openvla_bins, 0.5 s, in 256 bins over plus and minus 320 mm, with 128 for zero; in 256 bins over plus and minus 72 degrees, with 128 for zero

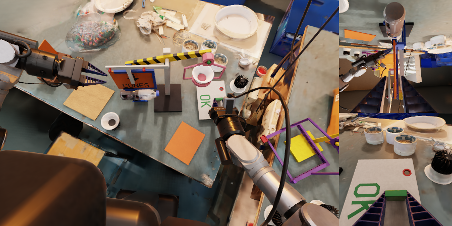R 230 -64 778, -5 -73 68, 100 -6 1, 34. L -252 -133 639, 85 17 50, -2 -94 35, 29. Camera 762, 0 -35 -94

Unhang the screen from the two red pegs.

128 129 131 128 128 128 55 128 128 128 128 128 128 70
